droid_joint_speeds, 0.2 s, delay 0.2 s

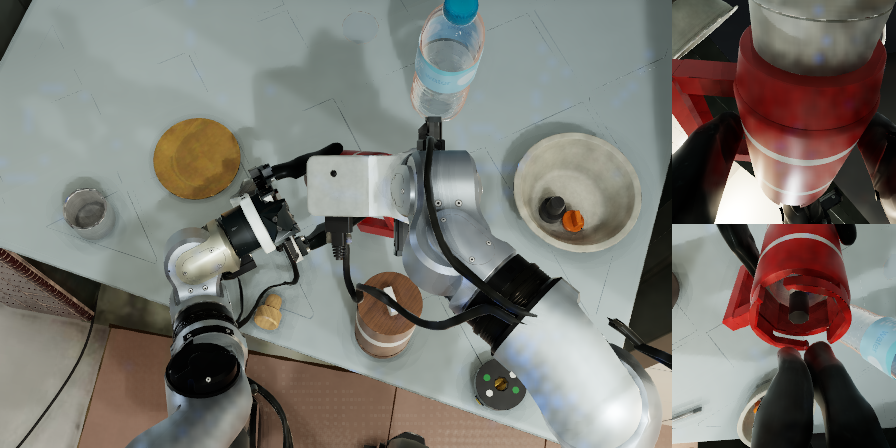R joints -114 -40 97 12 37 42 58, 365 -48 191, 36 15 -92, 91 15 38, 0. L joints -60 -14 112 50 -94 75 71, 385 6 116, 58 -81 8, 64 51 58, 59. Camera 87 -28 937, 30 4 -95, 15 -99 0

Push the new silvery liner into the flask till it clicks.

[0.08, 0.23, -0.01, 0.09, 0.05, 0.08, -0.15, 1.00, 0.00, 0.00, 0.00, 0.00, 0.00, 0.00, 0.00, 0.35]
